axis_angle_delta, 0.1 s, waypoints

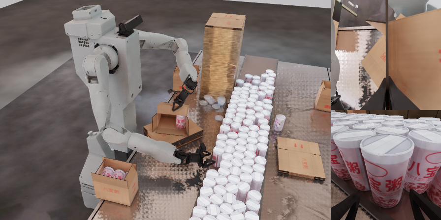R 698 -159 77, 80 55 -25, 57 -82 -1, 74. L 378 56 229, -43 -45 -78, -15 89 -43, 3. Camera 889 -1514 1353, -28 78 -56, 94 34 0

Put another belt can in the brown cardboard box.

right position: 3.3 2.0 -0.2; rotation: 0.02 -0.99 -0.13 0.7; gripper: 7.5
left position: -0.1 0.0 0.0; rotation: 0.98 0.17 -0.09 0.5; gripper: 0.0
